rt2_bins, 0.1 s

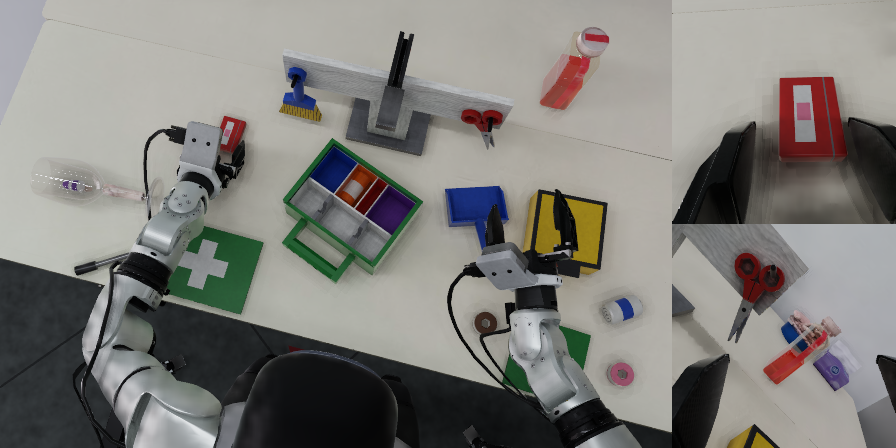R 355 -177 159, 96 27 0, 19 -68 71, 80. L 395 256 15, 86 -2 -50, -3 -100 -1, 52. Camera 74 -2 940, 25 6 -97, 24 -97 0

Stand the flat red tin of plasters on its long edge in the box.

0 128 128 128 128 128 128 0 130 128 127 128 128 128 92
